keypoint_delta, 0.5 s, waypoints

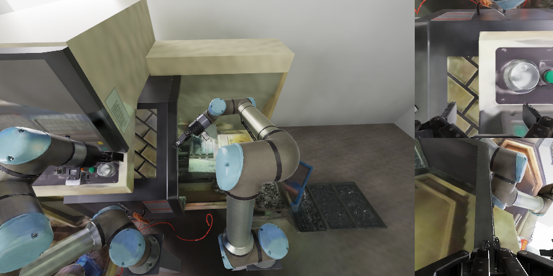R -170 629 520, -74 35 -57, 3 -83 -55, 8. L -381 504 352, 0 87 49, -100 1 -2, 87. Camera 1266, -1 74 68, 100 1 0

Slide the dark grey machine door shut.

R535499503500494498499506506 L500500500496500500505500500
